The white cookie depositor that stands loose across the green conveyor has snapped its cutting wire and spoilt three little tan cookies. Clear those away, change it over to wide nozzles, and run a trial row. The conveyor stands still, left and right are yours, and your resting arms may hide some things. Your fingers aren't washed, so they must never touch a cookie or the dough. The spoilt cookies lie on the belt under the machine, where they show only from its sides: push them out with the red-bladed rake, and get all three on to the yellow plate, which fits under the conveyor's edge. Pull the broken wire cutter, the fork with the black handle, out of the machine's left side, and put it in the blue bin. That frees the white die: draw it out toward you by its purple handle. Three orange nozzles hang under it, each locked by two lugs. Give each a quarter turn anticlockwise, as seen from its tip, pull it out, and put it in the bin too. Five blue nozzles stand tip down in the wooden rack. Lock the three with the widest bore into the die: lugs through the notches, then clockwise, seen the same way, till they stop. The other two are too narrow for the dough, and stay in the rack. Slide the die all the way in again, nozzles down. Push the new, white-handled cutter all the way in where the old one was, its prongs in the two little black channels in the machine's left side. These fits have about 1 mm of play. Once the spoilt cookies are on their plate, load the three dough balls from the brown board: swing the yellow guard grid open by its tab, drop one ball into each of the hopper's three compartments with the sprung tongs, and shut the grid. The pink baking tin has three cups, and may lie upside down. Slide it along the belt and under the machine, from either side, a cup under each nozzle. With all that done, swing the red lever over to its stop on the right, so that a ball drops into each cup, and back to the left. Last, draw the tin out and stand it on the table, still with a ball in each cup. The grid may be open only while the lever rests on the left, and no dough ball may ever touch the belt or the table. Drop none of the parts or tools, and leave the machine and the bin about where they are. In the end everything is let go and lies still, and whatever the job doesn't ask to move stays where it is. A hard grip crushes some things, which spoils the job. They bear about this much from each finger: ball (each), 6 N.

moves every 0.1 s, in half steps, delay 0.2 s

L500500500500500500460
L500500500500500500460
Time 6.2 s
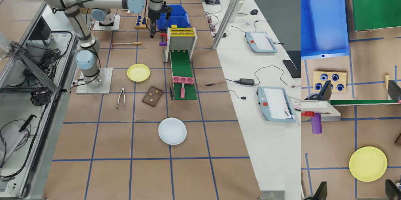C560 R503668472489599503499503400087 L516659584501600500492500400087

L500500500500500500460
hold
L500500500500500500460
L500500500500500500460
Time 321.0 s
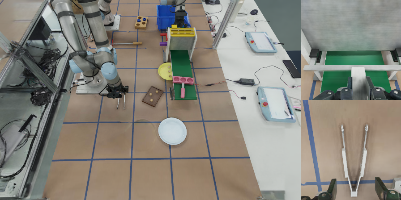C560 R448727394500599517400500502062 L560716525498570428400500502024

L500500492
L500500492
L500500492
L500500492
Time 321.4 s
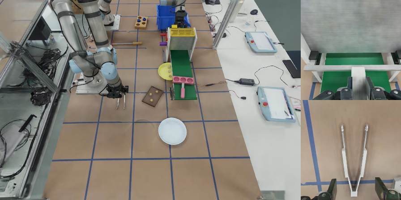C560 R448727394500599517400500502062 L560716524498570428400500502024

L500500492
L500500492
L500500492
L500500492
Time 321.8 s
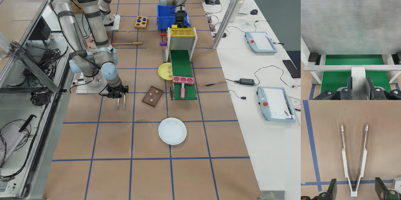C560 R448727394500599517400500502062 L560716523498570428400500502024

L500500492
L500500494
L500500496
hold
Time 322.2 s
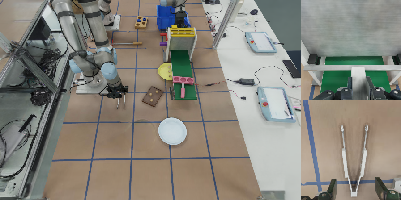C560 R448727394500599517400500502062 L560716522498570428400500502024

hold
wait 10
L500500498500500498518
L500500498500500498518
L500500498500500500518
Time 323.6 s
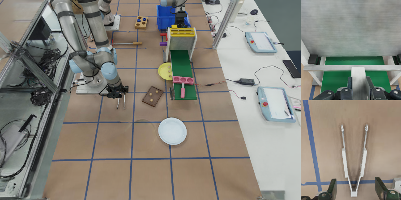C560 R448727394500599517400500502062 L560716522498570429400500502024

L498500498500500500518
L498492504500500500517
L498486514
L498480520
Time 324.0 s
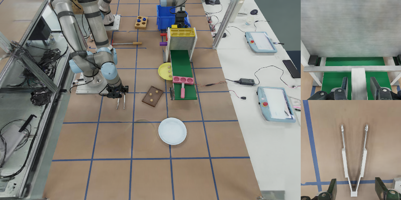C560 R448727394500599517400500502062 L560716522499570429400500502040

L500472528
L500478524
L500482518
L500488510
